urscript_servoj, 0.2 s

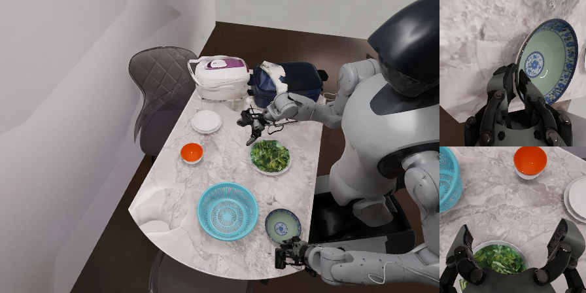R joints -90 -78 92 -127 -76 -3 65, 451 -237 188, 79 13 -60, 17 -99 1, 121. L joints 98 -54 -88 -105 21 -1 -58, 337 239 45, 35 -54 -76, -9 -83 55, 3. Camera 644 505 1158, -7 -58 -81, -99 12 0
servoj([-1.5623, -1.3653, 1.5995, -2.2159, -1.3339, -0.0486, 1.1288]) # right
rq_move(0) # right
servoj([1.7091, -0.9423, -1.5327, -1.8329, 0.3713, -0.0201, -1.0191]) # left
rq_move(248) # left

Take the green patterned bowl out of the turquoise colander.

servoj([1.7020, -0.9444, -1.5235, -1.8195, 0.3743, -0.0213, -1.0206]) # left
rq_move(179) # left
